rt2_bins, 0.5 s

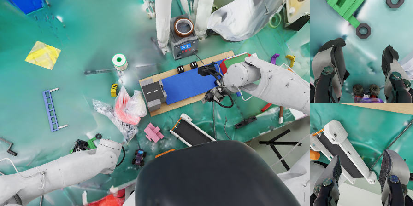R 350 -258 127, -6 32 -95, 13 -94 -32, 56. L 252 235 73, 14 22 -97, 87 -50 1, 47. Camera 193 25 1044, 21 -5 -98, -25 -97 0

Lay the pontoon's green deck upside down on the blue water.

0 163 108 132 161 122 82 106 128 128 128 128 128 128 158
